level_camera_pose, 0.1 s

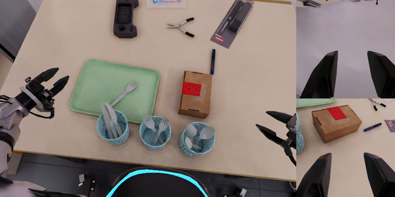R 311 501 145, -56 51 66, 66 -22 72, 42. L -255 500 284, 58 17 79, -80 -5 60, 39. Camera 669, 0 92 38, 100 0 0
R578625286444551566566478572042 L436625321558517579420495560039

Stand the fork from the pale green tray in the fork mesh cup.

R587624288454551573572474564043 L438626324554513583416506554040
